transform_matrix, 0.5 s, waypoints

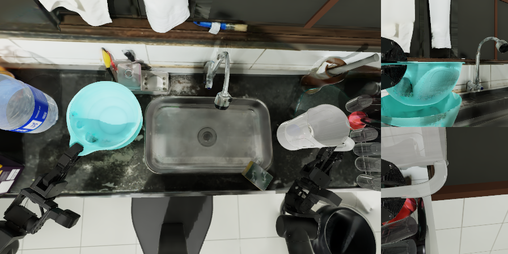R 338 -586 177, 78 -61 14, -60 -79 -9, 17. L 342 295 202, 83 -55 0, 0 0 -100, 3. Camera 299 5 856, 16 -9 -98, -2 -100 9
right matrix: -0.169 -0.603 0.779 0.338 0.016 -0.792 -0.610 -0.586 0.986 -0.090 0.143 0.177; gripper: 0.017
left matrix: -0.554 -0.004 0.833 0.342 -0.833 0.002 -0.554 0.295 0.001 -1.000 -0.004 0.202; gripper: 0.003

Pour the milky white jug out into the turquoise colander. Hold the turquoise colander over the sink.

right matrix: -0.179 -0.306 0.935 0.362 -0.043 -0.947 -0.318 -0.562 0.983 -0.097 0.156 0.192; gripper: 0.000
left matrix: -0.665 0.003 0.747 0.337 -0.747 0.005 -0.665 0.241 -0.006 -1.000 -0.001 0.239; gripper: 0.000
